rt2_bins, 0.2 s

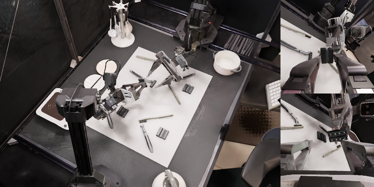R 28 -21 99, 31 93 -19, 78 -14 61, 55. L 61 21 107, -31 -94 -14, -76 16 63, 26. Camera -244 589 989, 27 -49 -83, -88 -48 0

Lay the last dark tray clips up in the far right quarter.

0 130 129 129 129 120 126 0 125 120 120 129 136 124 255
